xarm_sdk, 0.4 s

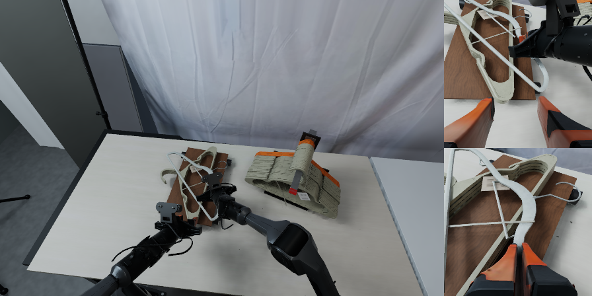R 431 112 75, 69 30 -65, 39 -92 -1, 6. L 248 181 151, 70 -27 -66, -14 -96 25, 50. Camera -95 46 946, 66 4 -75, 9 -100 2
right.set_servo_cartesian([431.3, 112.5, 75.1, -179.1, -49.2, 22.3])
right.set_gripper_position(47)
left.set_servo_cartesian([248.3, 180.7, 150.6, 159.3, -45.3, 6.6])
left.set_gripper_position(429)

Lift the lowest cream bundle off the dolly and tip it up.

right.set_servo_cartesian([440.5, 98.9, 132.8, -178.8, -50.7, 22.9])
right.set_gripper_position(0)
left.set_servo_cartesian([264.3, 178.0, 147.8, 162.0, -46.3, 4.7])
left.set_gripper_position(425)
